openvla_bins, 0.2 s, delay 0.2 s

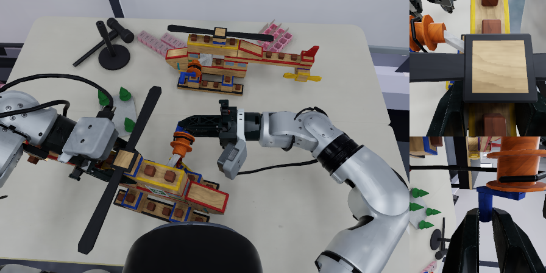R -35 -18 500, -99 -1 14, -12 -44 -89, 11. L -110 52 438, 74 47 48, -30 87 -38, 31. Camera 700, 0 -42 -91

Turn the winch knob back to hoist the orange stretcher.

128 125 119 128 128 128 0 128 128 128 128 128 128 0
